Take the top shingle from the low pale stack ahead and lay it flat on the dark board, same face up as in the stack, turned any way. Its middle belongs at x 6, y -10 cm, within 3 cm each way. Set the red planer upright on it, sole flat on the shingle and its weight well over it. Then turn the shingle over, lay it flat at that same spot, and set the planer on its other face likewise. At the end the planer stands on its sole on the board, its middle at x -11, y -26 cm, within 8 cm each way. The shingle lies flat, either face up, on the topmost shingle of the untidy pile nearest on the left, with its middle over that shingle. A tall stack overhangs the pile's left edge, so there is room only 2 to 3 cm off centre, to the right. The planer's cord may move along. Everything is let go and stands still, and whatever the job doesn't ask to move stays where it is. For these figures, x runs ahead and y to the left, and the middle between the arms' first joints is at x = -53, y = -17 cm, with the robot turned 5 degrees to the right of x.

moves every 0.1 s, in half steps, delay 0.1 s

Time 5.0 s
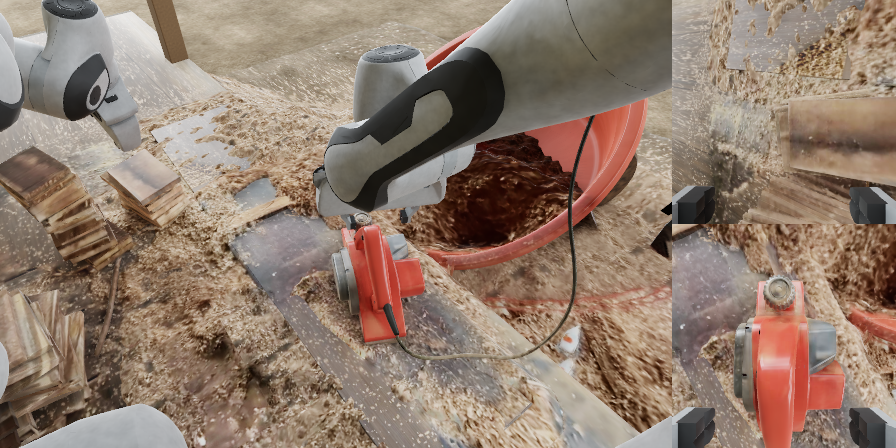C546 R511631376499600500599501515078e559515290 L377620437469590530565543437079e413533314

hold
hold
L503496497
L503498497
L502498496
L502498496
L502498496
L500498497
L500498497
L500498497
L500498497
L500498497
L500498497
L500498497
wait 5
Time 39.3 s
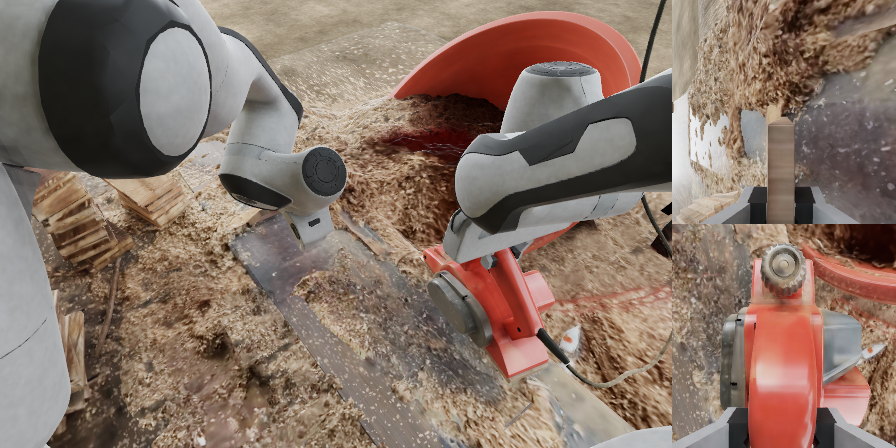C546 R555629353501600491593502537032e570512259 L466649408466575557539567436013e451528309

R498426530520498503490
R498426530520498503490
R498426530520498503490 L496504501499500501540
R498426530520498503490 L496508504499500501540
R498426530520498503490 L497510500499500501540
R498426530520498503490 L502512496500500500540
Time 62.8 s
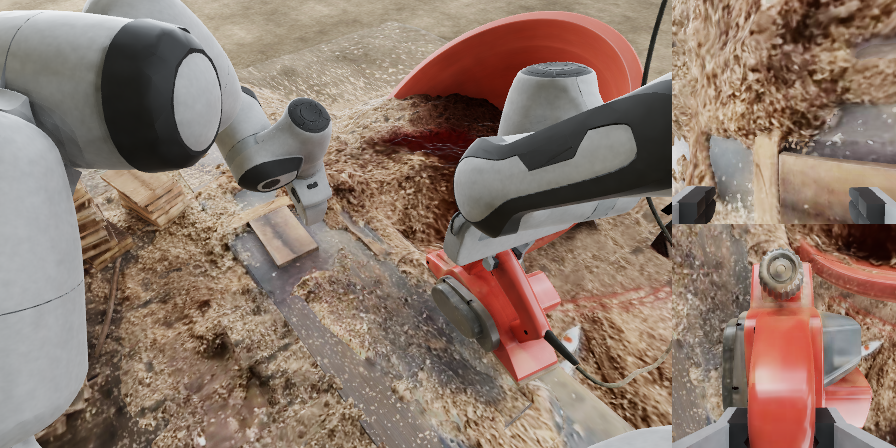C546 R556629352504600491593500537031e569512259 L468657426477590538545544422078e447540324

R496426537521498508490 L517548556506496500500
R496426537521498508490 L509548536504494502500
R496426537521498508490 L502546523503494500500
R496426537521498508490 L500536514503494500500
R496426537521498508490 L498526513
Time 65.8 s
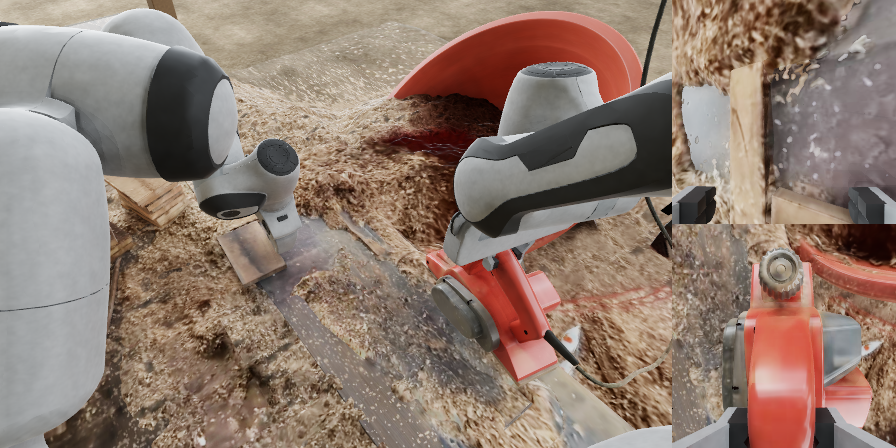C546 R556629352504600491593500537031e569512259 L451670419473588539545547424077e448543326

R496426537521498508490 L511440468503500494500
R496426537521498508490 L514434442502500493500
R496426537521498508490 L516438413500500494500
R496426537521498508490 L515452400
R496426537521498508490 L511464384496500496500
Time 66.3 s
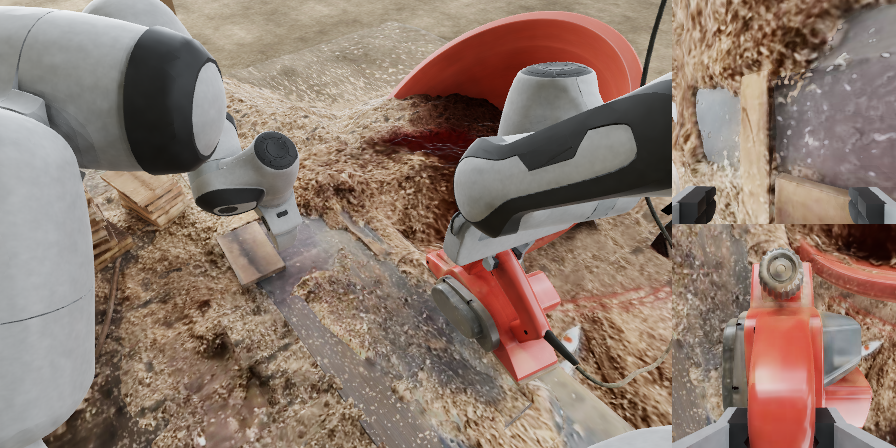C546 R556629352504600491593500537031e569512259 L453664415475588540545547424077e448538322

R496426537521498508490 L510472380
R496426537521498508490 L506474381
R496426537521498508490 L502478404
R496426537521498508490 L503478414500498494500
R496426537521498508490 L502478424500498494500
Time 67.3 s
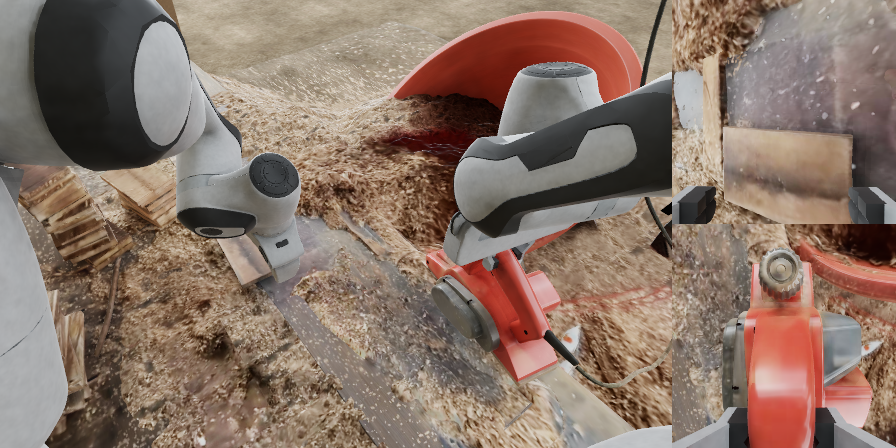C546 R556629352504600491593500537031e569512259 L455659392476589538545545423077e447527309

R496426537521498508490 L503486453499498496500
R496426537521498508490 L501486455
R496426537521498508490 L501488458
R496426537521498508490 L501488463
R496426537521498508490 L501488469
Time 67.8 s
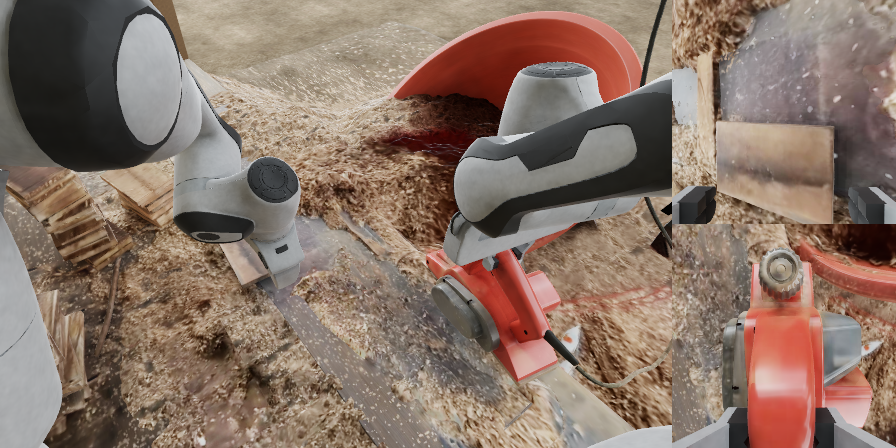C546 R556629352504600491593500537031e569512259 L456659388476590537546544423077e447525307

R496426537521498508490 L501490472
R496426537521498508490 L501490475
R496426537521498508490 L501492475
R496426537521498508490 L501492475
R496426537521498508490 L502492479
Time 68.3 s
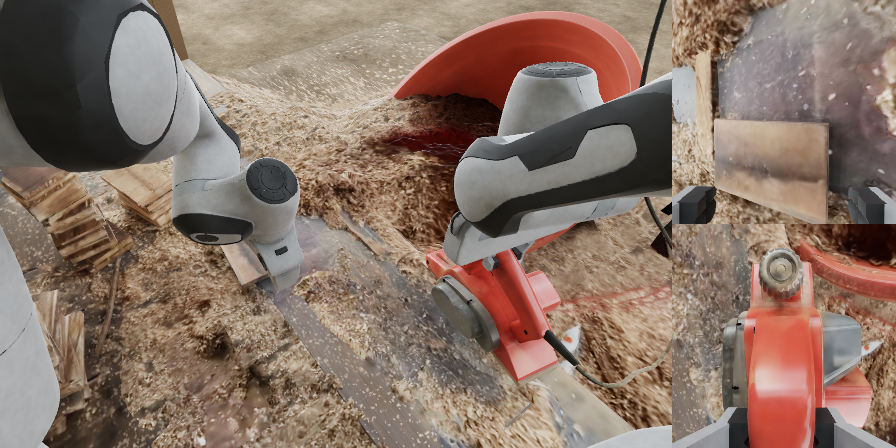C546 R556629352504600491593500537031e569512259 L456659387476590537546544423077e446525306

R496426537521498508490 L500492486
R496426537521498508490 L502494493
R496426537521498508490
R496426537521498508490
R496426537521498508490 L500504503
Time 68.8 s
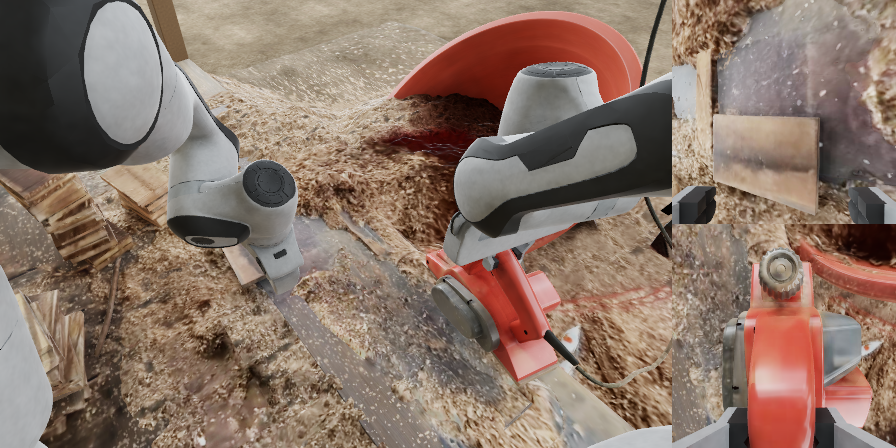C546 R556629352504600491593500537031e569512259 L456657384477590537547544423077e445523304

R496426537521498508490 L500504503
R496426537521498508490 L500504503
R496426537521498508490 L500504503
R496426537521498508490 L500504503
R496426537521498508490 L500504503
R496426537521498508490 L500504503
R496426537521498508490 L500504503
R496426537521498508490 L500504503
R496426537521498508490 L498504504
R496426537521498508490 L498502504
R496426537521498508490 L498502504
R496426537521498508490 L500500506
R496426537521498508490 L500500506
R496426537521498508490 L500500506
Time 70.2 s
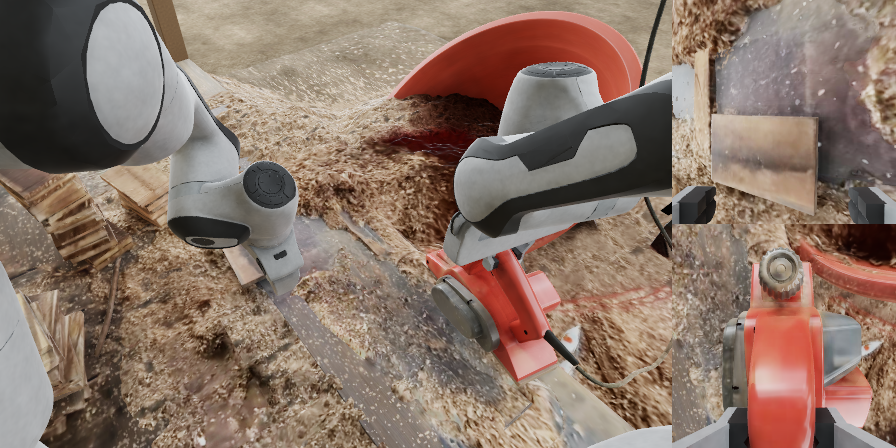C546 R556629352504600491593500537031e569512259 L456657384477590537547543423077e446523304

R496426537521498508490
R496426537521498508490
R496426537521498508490
R496426537521498508490
R496426537521498508490
R496426537521498508490 L496516504
R496426537521498508490 L493532510
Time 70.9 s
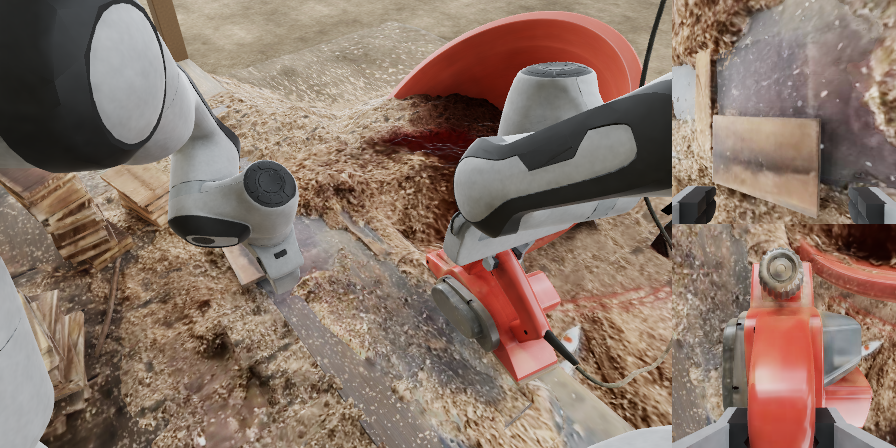C546 R556629352504600491593500537031e569512259 L456658385477590537547544423077e446524305

R496426537521498508490 L491544514
R496426537521498508490 L493550515
R496426537521498508490 L494546514
R496426537521498508490 L498540513
R496426537521498508490 L498530513
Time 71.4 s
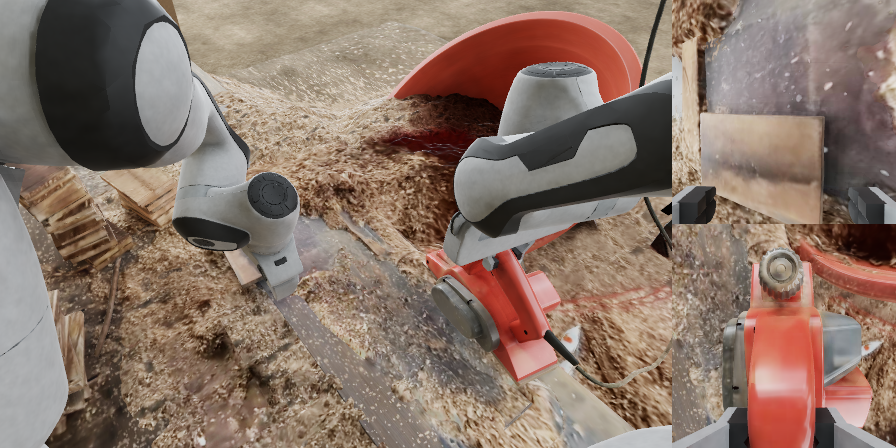C546 R556629352504600491593500537031e569512259 L454664386475590537546544423077e447528310

R496426537521498508490 L497524511
R496426537521498508490 L494518514
R496426537521498508490 L491514517
R496426537521498508490 L488508522
R496426537521498508490 L485506528
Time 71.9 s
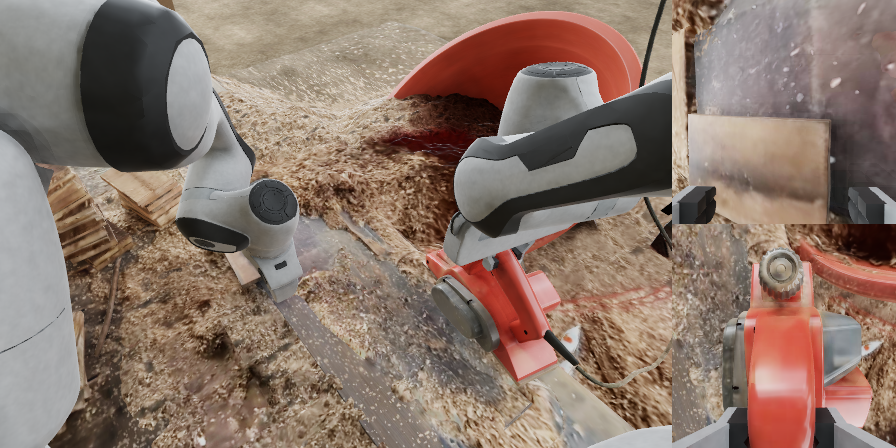C546 R556629352504600491593500537031e569512259 L454669388475589537546545423077e449531314

R496426537521498508490 L484504529500502494500
R496426537521498508490 L484504529500504494500
R496426537521498508490 L490502521499504496500
R496426537521498508490 L493502513
R496426537521498508490 L499500490
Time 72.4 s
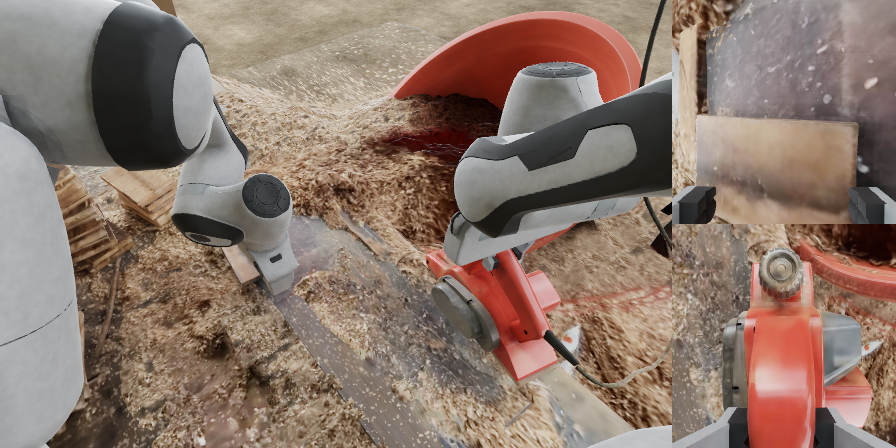C546 R556629352504600491593500537031e569512259 L451669392476589538548545424077e448533316

R496426537521498508490 L501496469
R496426537521498508490 L488496456
R496426537521498508490 L473496443
R496426537521498508490 L465500443
R496426537521498508490 L463504444
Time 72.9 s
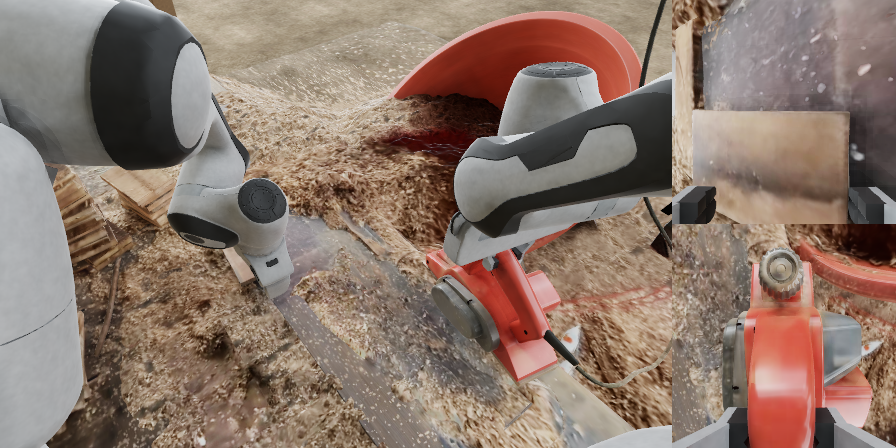C546 R556629352504600491593500537031e569512259 L449670390476589538546545423077e447532316

R496426537521498508490 L477508461
R496426537521498508490 L489510474
R496426537521498508490 L496512484
R496426537521498508490 L499514490
R496426537521498508490 L499514499
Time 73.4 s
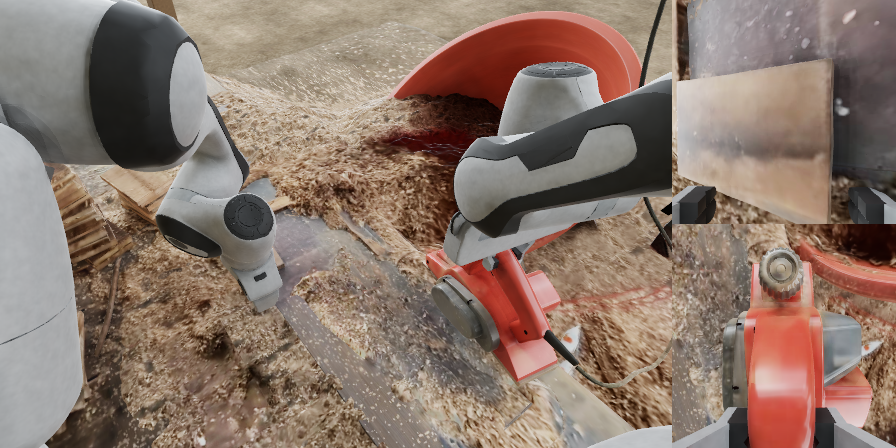C546 R556629352504600491593500537031e569512259 L445672385475589538546545424077e447533316

R496426537521498508490 L496512507
R496426537521498508490 L494508514
R496426537521498508490 L493506518500502494500
R496426537521498508490 L492504521499502493500
R496426537521498508490 L492504521497502494500
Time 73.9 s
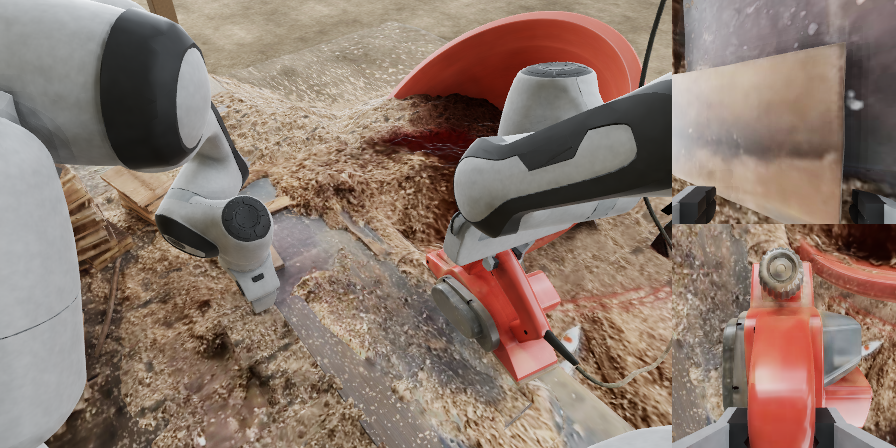C546 R556629352504600491593500537031e569512259 L443674386475589538546545424077e446534318

R496426537521498508490 L492502521497502494500
R496426537521498508490 L491502522
R496426537521498508490 L493500518
R496426537521498508490 L494498517
R496426537521498508490 L494492517
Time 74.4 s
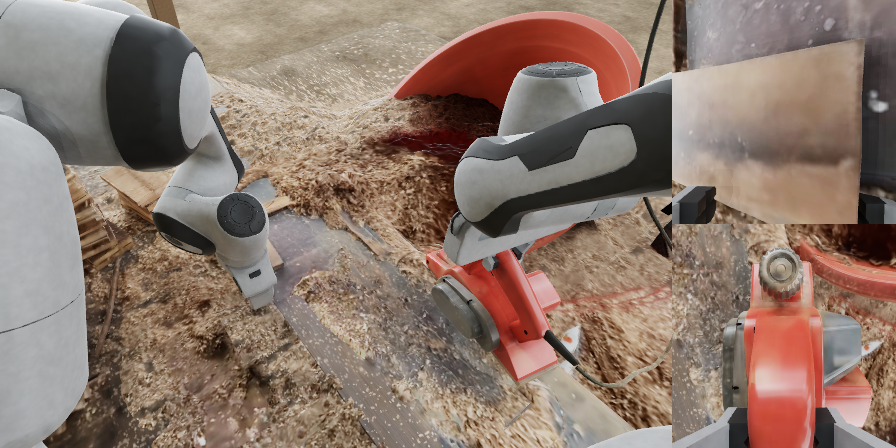C546 R556629352504600491593500537031e569512259 L442675388477590538547544423077e446536320

R496426537521498508490 L493488515
R496426537521498508490 L494476514501500499500
R496426537521498508490 L493466513503500500500
R496426537521498508490 L494450511508500503500
R496426537521498508490 L493434510514500506500
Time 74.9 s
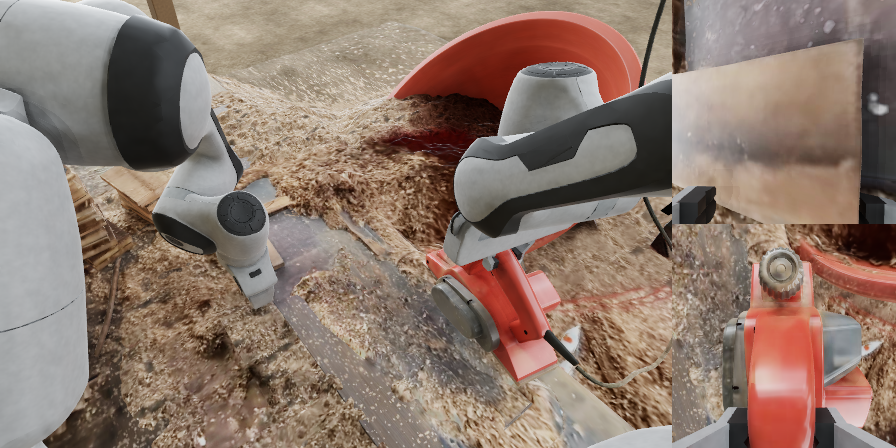C546 R556629352504600491593500537031e569512259 L443675389477590537547544423077e446535319

R496426537521498508490 L493414510521500510500
R496426537521498508490 L490402510526500516500
R496426537521498508490 L491396517528498518500
R496426537521498508490 L492396521528498518500
R496426537521498508490 L489402527525498515500
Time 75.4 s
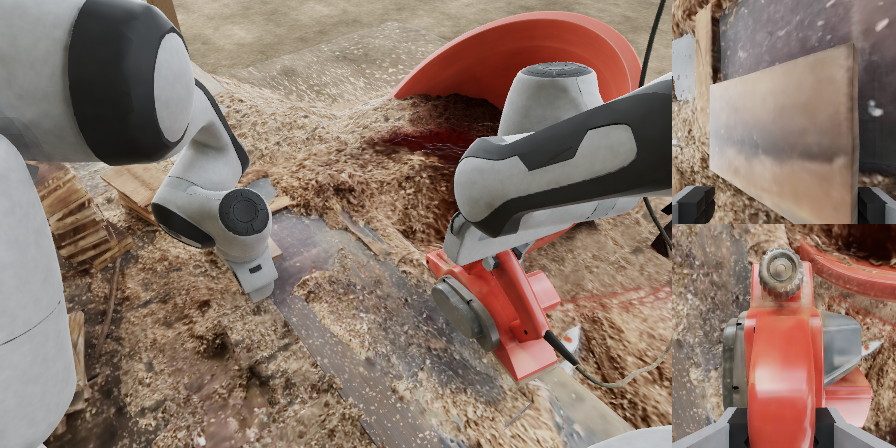C546 R556629352504600491593500537031e569512259 L443666389473585545544552426078e445530314

R496426537521498508490 L487410529524498513500
R496426537521498508490 L484418532518498510500
R496426537521498508490 L484428529513498507500
R496426537521498508490 L490448515507500504500
R496426537521498508490 L491466505
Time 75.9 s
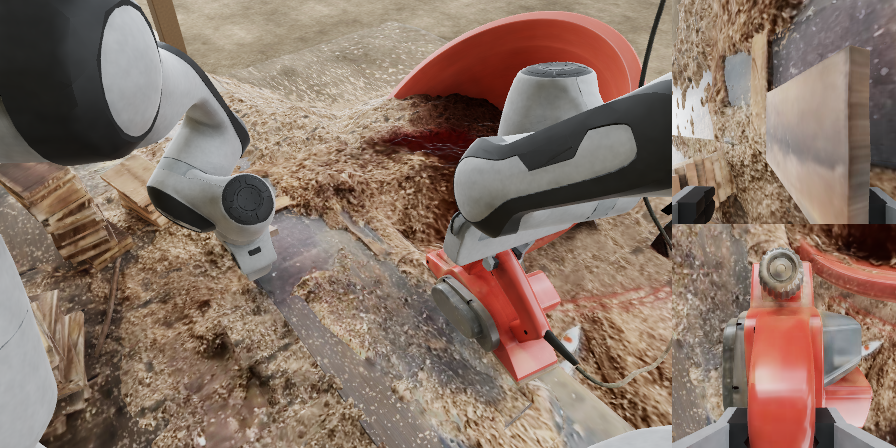C546 R556629352504600491593500537031e569512259 L442653395469578553541562433079e444525306

R496426537521498508490 L494480497
R496426537521498508490 L496486496
R496426537521498508490 L497488494
R496426537521498508490 L497488494
R496426537521498508490 L497488494
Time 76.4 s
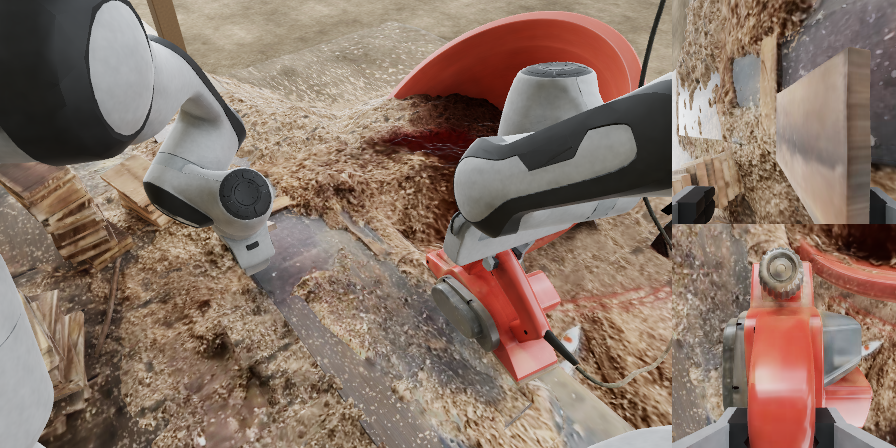C546 R556629352504600491593500537031e569512259 L441651396468578554541563434079e443524305

R496426537521498508490 L499490493
R496426537521498508490 L500494492
R496426537521498508490 L502498490
R496426537521498508490 L503500492
R496426537521498508490 L503500494
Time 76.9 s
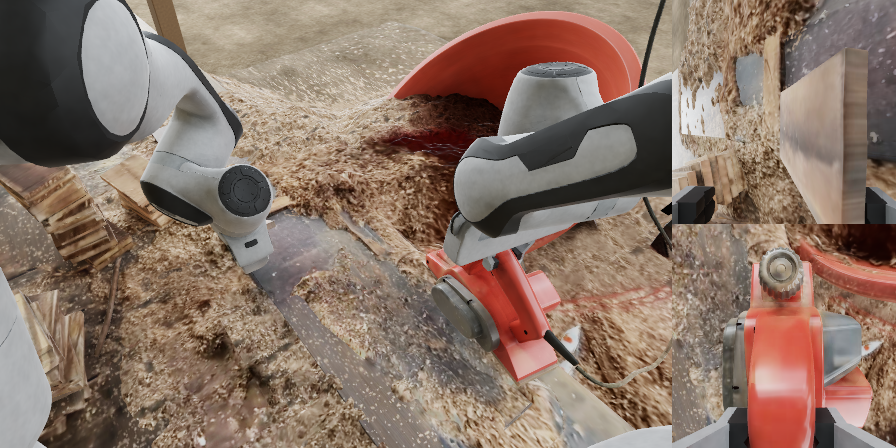C546 R556629352504600491593500537031e569512259 L441650395468578554540563434079e443523304

R496426537521498508490
R496426537521498508490
R496426537521498508490
R496426537521498508490
R496426537521498508490 L499502501500500500460
R496426537521498508490 L499502501500500500460
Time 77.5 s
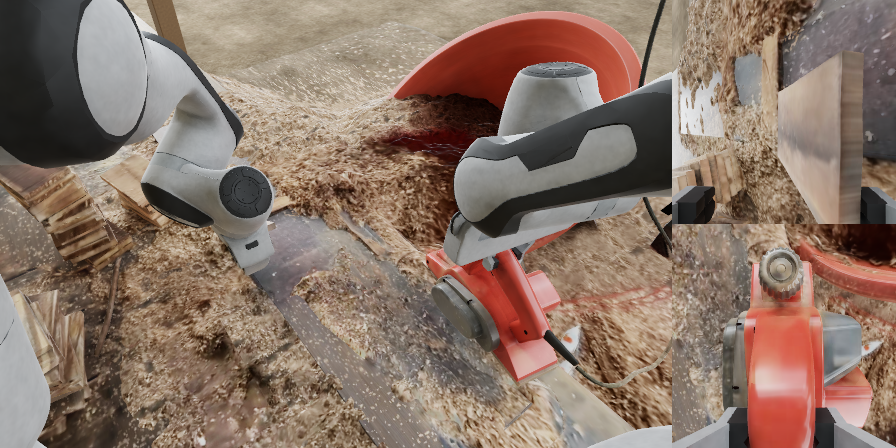C546 R556629352504600491593500537031e569512259 L441650395468578554540563434071e443523303

R496426537521498508490 L499502501500500500460
R496426537521498508490 L499502501500500500460
R496426537521498508490 L499502501500500500481
R496426537521498508490 L499502501500500500488
R496426537521498508490 L499502501500500500488
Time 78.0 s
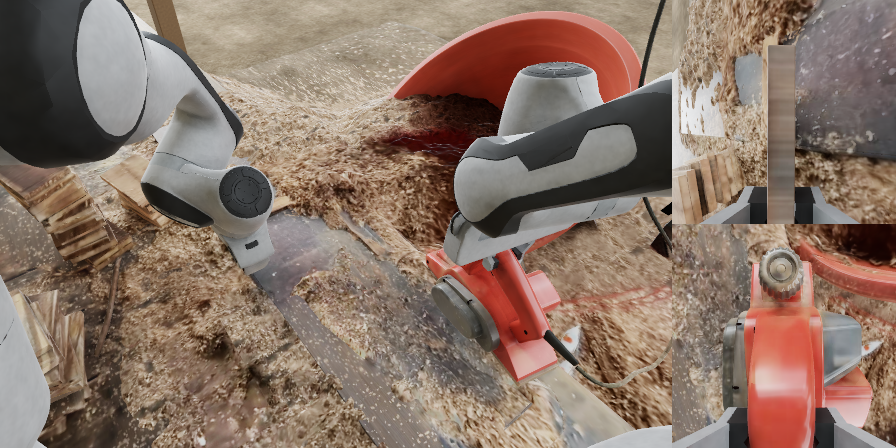C546 R556629352504600491593500537031e569512259 L441650395468578554540563434013e443523303

R496426537521498508490 L499502501500500500488
R496426537521498508490
R496426537521498508490
R496426537521498508490
R496426537521498508490
R496426537521498508490 L499498501
R496426537521498508490 L499494501
R496426537521498508490 L500472503499498499490
R496426537521498508490 L501450504497496497490
R496426537521498508490 L505446511490484487490
R496426537521498508490 L508446514488474478490
R496426537521498508490 L510454516482466473490
R496426537521498508490 L511464514481464468490
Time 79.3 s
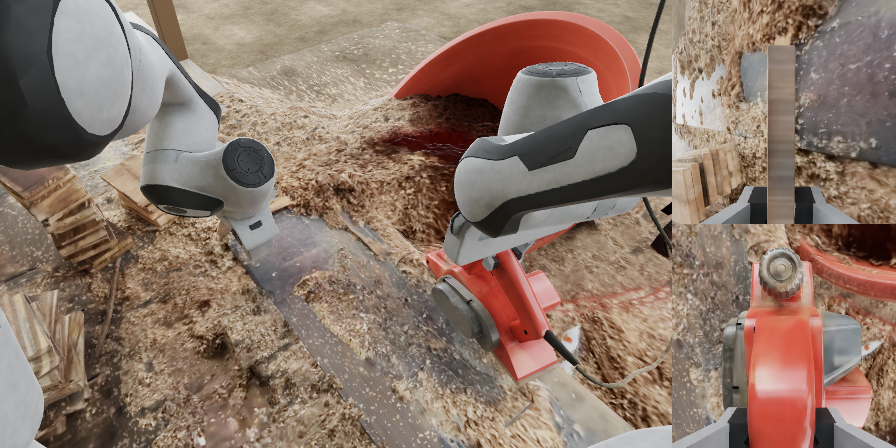C546 R556629352504600491593500537031e569512259 L442645397467582546551557435013e442521301

R496426537521498508490 L515472513478464468490
R496426537521498508490 L517474515478464468490
R496426537521498508490 L519474517479464470490
R496426537521498508490 L521470525479464470490
R496426537521498508490 L521468530479464470490
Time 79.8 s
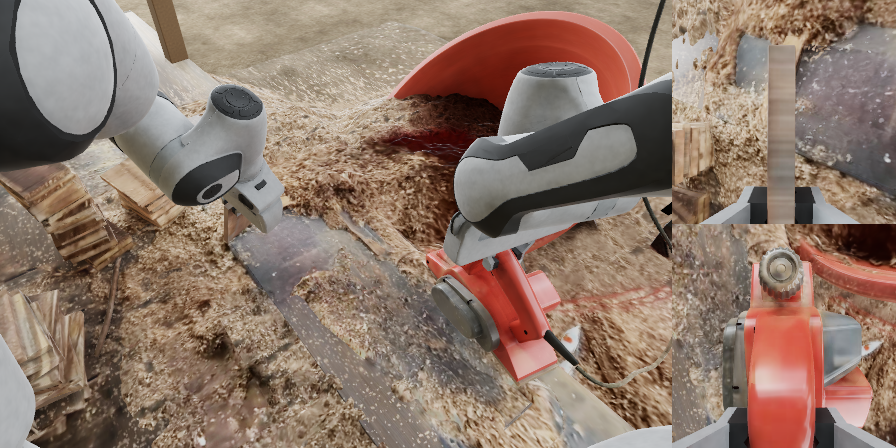C546 R556629352504600491593500537031e569512259 L444641399475594525576535445013e441521300

R496426537521498508490 L519468534479462470490
R496426537521498508490 L519470537481462468490
R496426537521498508490 L519474540481462468490
R496426537521498508490 L520482539482462467490
R496426537521498508490 L523490539484462466490
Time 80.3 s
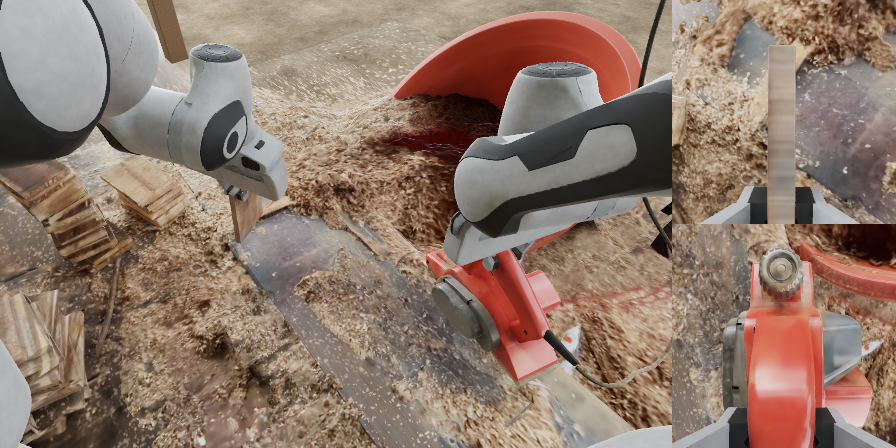C546 R556629352504600491593500537031e569512259 L446636402490599508593512464013e440521301

R496426537521498508490 L525500532490464463490
R496426537521498508490 L526508527495466460490
R496426537521498508490 L526514519501466458490
R496426537521498508490 L527518513504466455490
R496426537521498508490 L527518513508466456490
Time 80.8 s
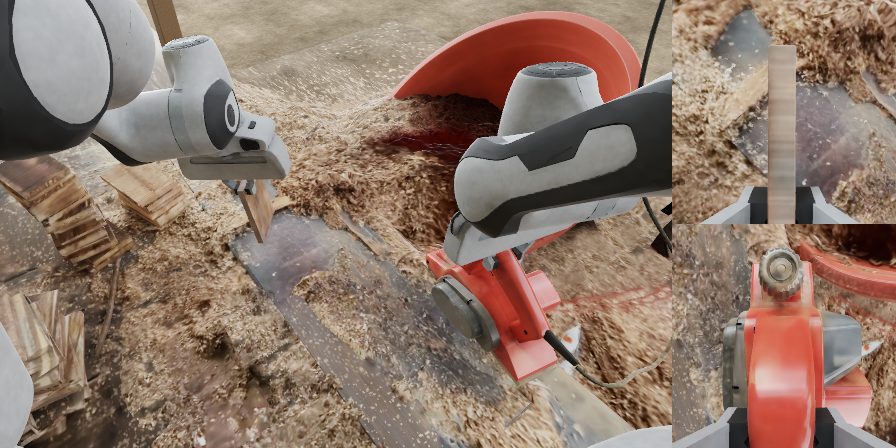C546 R556629352504600491593500537031e569512259 L450637404514599501598487487013e438523304

R496426537521498508490 L524520510511466456490
R496426537521498508490 L522522506512466458490
R496426537521498508490 L520522503512464458490
R496426537521498508490 L518522502512464461490
R496426537521498508490 L518522502512464461490
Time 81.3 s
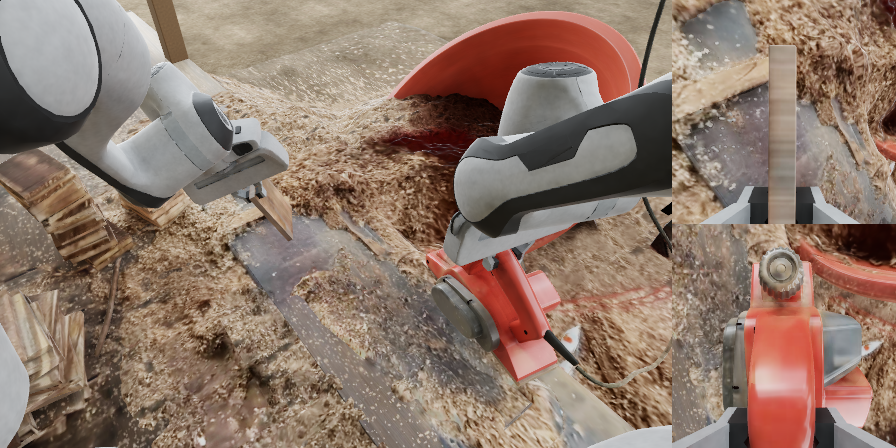C546 R556629352504600491593500537031e569512259 L455641404541591511591458508013e435524306

R496426537521498508490 L518520502512464461490
R496426537521498508490 L516520502511464462490
R496426537521498508490 L516520502511464462490
R496426537521498508490 L514522503509464463490
R496426537521498508490 L516524502508466462490
